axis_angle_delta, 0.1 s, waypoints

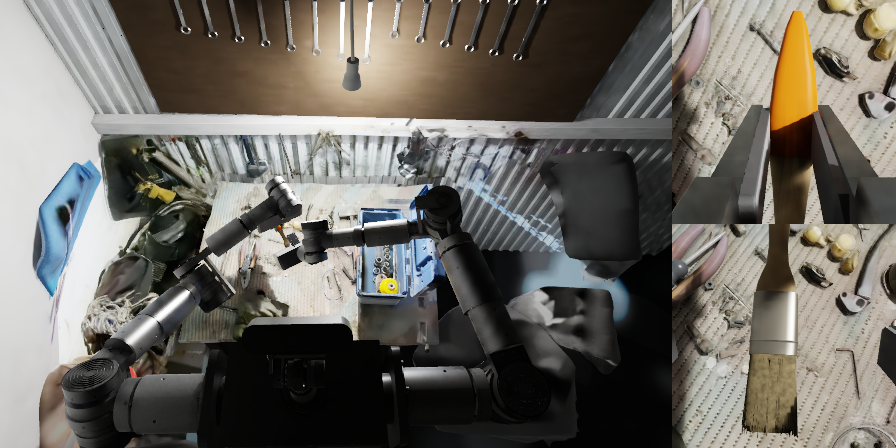R 503 67 178, 54 28 -80, 47 -88 1, 80. L 603 120 149, 17 9 -98, 47 -88 0, 14. Camera -138 -50 1319, 54 -2 -84, -3 -100 1

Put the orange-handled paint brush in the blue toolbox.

right position: 0.0 0.0 -0.1; rotation: -0.67 -0.16 0.72 0.2
left position: -1.6 -0.9 2.9; rotation: 0.71 -0.22 -0.66 0.3; gripper: 0.0
